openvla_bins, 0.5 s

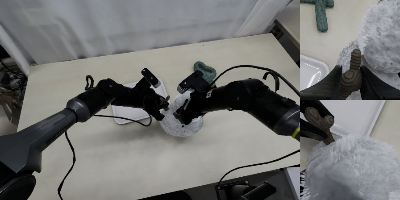R 124 21 535, -33 17 93, 73 -58 36, 91. L 46 7 559, 74 11 67, 46 64 -61, 20. Camera 668, 0 -47 -88

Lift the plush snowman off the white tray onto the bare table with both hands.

127 128 128 128 128 128 204 127 128 128 128 128 128 21
